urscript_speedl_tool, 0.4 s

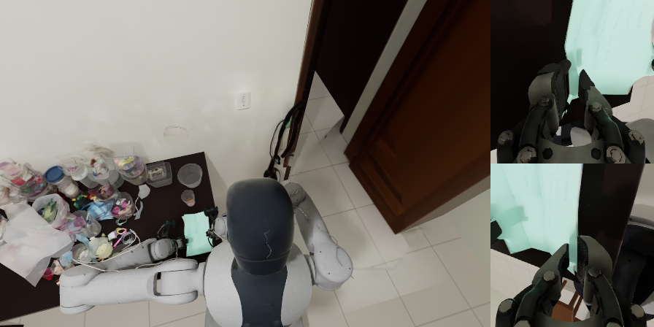R -192 1277 357, -43 90 9, 88 40 27, 8. L -320 1278 325, 29 87 39, 90 -39 18, 8. Camera 1349, -1 85 53, 100 1 0

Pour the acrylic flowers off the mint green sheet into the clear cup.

speedl(in_tool([-0.009, 0.021, 0.030, -0.06, -0.11, 0.03]), a=5) # right
rq_move(255) # right
speedl(in_tool([-0.012, -0.023, 0.030, 0.08, -0.09, -0.02]), a=5) # left
rq_move(255) # left
